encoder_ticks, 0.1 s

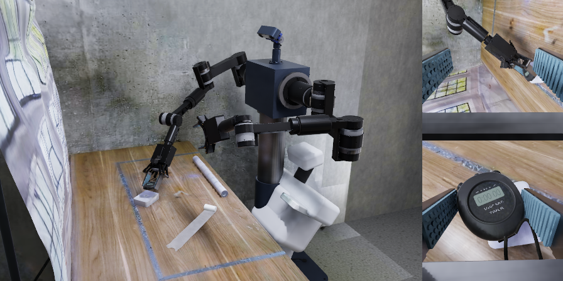R joints -20 101 -30 79 29 9, 656 95 80, 52 49 -69, 57 -81 -15, 66. L joints 2 11 -90 29 -69 -10, 475 240 341, 18 -87 -45, -10 44 -89, 82. Camera 932 1684 880, -31 -88 -34, -94 34 0
1825,3192,1711,2949,2379,2153,66,2066,2178,1020,2373,1268,1935,82

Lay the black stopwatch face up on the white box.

1823,3216,1750,2900,2388,2104,59,2066,2178,1020,2373,1268,1935,84
